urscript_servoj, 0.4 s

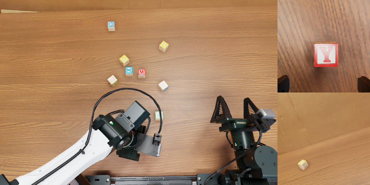R joints -1 2 2 -1 -3 20, 244 -244 196, 100 3 -1, 3 -94 -33, 97. L joints -45 77 44 -47 16 57, 131 48 72, -9 -31 -95, -97 24 1, 65. Camera 68 36 788, 33 1 -94, -1 -100 -2
servoj([-0.0131, 0.0386, 0.0292, -0.0094, -0.0573, 0.3516]) # right
rq_move(2) # right
servoj([-0.7874, 1.3450, 0.7619, -0.8240, 0.2797, 1.0018]) # left
rq_move(86) # left

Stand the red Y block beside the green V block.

servoj([-0.8044, 1.3591, 0.7291, -0.7755, 0.2748, 0.9748]) # left
rq_move(84) # left
